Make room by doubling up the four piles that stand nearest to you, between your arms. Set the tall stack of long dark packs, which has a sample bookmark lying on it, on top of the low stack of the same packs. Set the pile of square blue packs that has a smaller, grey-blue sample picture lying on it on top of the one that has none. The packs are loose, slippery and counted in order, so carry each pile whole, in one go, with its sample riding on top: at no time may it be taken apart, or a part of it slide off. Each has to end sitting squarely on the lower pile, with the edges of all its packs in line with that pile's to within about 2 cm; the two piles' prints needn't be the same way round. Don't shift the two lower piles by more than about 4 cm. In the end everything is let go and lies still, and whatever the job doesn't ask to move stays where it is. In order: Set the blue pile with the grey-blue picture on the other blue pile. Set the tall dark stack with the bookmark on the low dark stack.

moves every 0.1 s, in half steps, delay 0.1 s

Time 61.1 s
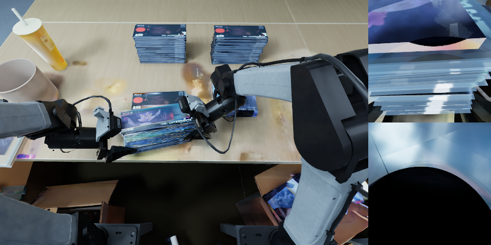C562 R494623311419552473471503596075 L464621304586547521526496403074

R501448517506502508490 L504460516511502493490
R501450517506502508490 L501460517511502493490
R498454514508502509490 L502464515511500493490
R498464508506502508490 L503474509509500492490
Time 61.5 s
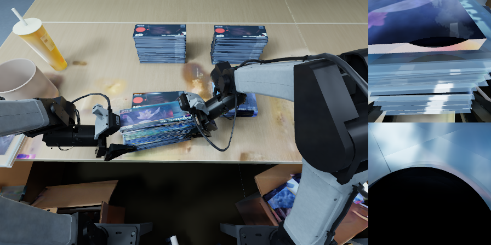C562 R494620313419553475471501596075 L464618306586547521525497403074

R499478504501500509490 L505484504506500494490
R497486501499500510490 L503492503502500494490
R497490501499500510490 L503496503
R495492503499500510490 L501498504
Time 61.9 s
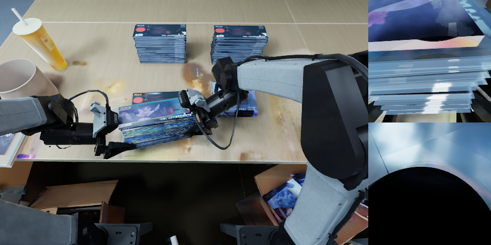C562 R495618313419553475471500596075 L465616306587545522525498403074

R496492501500500508490
R494494500500500508490
R494494500498500506490
R494496500498500506490 L500504500
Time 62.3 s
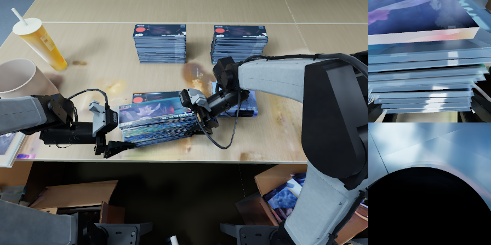C562 R495618313418552476471499596074 L465615306587543522525500403073

R494496498 L500504500
R494496498 L500504500
R494496498 L500506500
R494496498 L500506500
R494496498 L500506500
R494496498 L499504497
R494496498 L499504497
R494496498 L499504497
R495496503 L499504504
R496496507 L497504510
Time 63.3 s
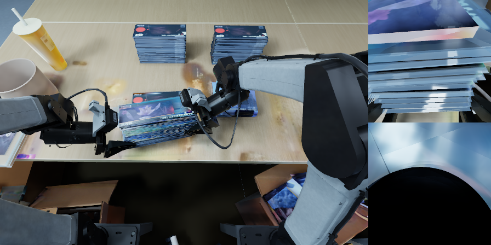C562 R495618314418552476471499596074 L465615306587543522525500403073

R493496523499504504490 L494504525497504501490
R491496535499506502490 L493502542499506502490
R490494553499510502490 L489500564499508502490
R488494565499510502490 L488500574499510502490
